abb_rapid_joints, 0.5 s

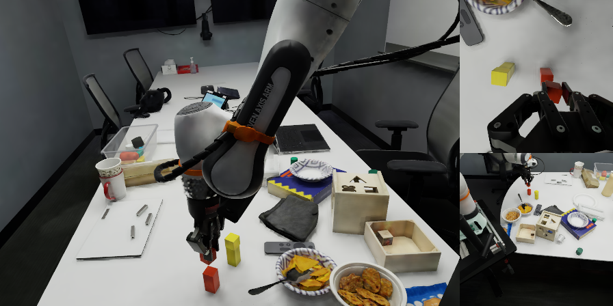R joints 6 34 15 -119 -18 153 11, 542 215 127, 1 1 -100, -34 94 1, 31. Camera 86 540 625, 68 -61 -42, -70 -71 -8
MoveAbsJ [5.7,34.2,14.7,-119.1,-18.0,152.8,11.3], vmax, fine, tool0;
g_MoveTo 30.8;

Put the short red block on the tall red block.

MoveAbsJ [7.1,39.2,13.1,-115.7,-20.0,153.4,12.5], vmax, fine, tool0;
g_MoveTo 0.0;
